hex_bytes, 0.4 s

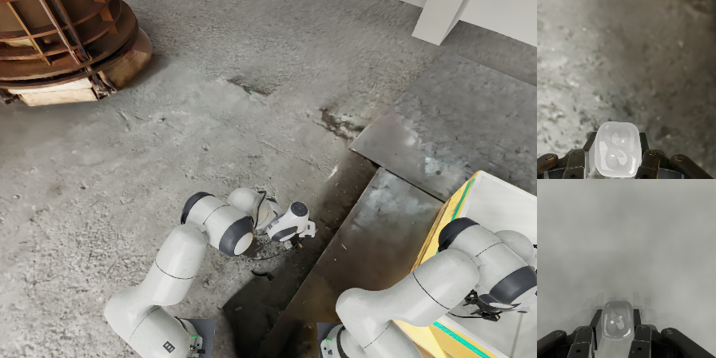R 857 1280 248, 0 100 0, 54 0 -84, 34. L 131 1331 543, -1 100 0, 62 1 -78, 44. Camera 1353, 2 82 57, 100 -2 0

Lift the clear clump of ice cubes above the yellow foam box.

800800800800800800FFE8058037FA8118037FDF2C
